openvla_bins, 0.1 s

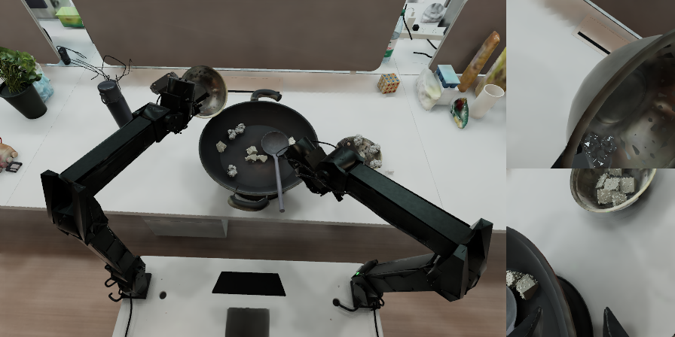R 186 -3 799, 29 -13 95, 54 84 -4, 41. L -195 -183 878, -8 -34 94, 86 -50 -11, 4. Camera 855, -2 -56 -83

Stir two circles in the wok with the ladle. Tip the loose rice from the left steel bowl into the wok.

143 123 137 129 128 165 120 120 133 136 123 133 96 0
